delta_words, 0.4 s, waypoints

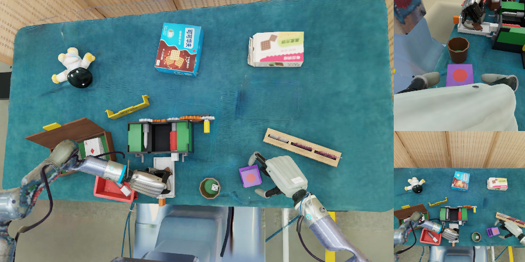R 22 779 -55, -79 57 -21, -24 1 97, 66, tips -9 89 128, -19 149 140, -25 92 89, -46 87 89, -60 89 72. L -291 883 -60, -1 100 8, 74 6 -67, 30, tips 25 94 113, 48 130 133, 43 85 81, 56 87 66, 71 88 55. Camera 906, -19 98 10, 98 19 0

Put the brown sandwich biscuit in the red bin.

R tipaway 0 close 3t500499501i500500500m500500500 L left 2 up 24 tipaway 0 close 17
